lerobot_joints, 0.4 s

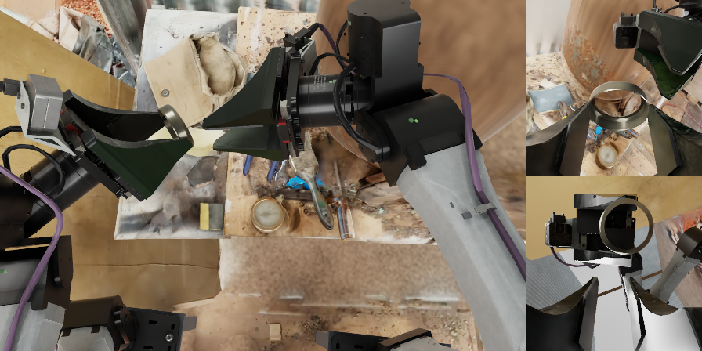R joints 24 86 79 -26 -66 77, 243 64 356, -5 97 -23, -29 -24 -93, 31. L joints 13 40 31 20 57 -35, 249 131 324, 71 -70 11, -67 -61 42, 59. Camera 55 1 778, 32 2 -95, 11 -99 1
{"right_j1.pos": 23.8, "right_j2.pos": 85.9, "right_j3.pos": 78.8, "right_j4.pos": -26.1, "right_j5.pos": -65.5, "right_j6.pos": 77.0, "right_grip.pos": 35, "left_j1.pos": 13.2, "left_j2.pos": 39.5, "left_j3.pos": 31.1, "left_j4.pos": 19.7, "left_j5.pos": 57.3, "left_j6.pos": -34.7, "left_grip.pos": 68}

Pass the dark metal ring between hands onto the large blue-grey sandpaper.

{"right_j1.pos": 23.6, "right_j2.pos": 86.1, "right_j3.pos": 78.4, "right_j4.pos": -25.3, "right_j5.pos": -66.8, "right_j6.pos": 77.4, "right_grip.pos": 35, "left_j1.pos": 14.8, "left_j2.pos": 35.1, "left_j3.pos": 27.0, "left_j4.pos": 33.4, "left_j5.pos": 64.6, "left_j6.pos": -43.8, "left_grip.pos": 21}
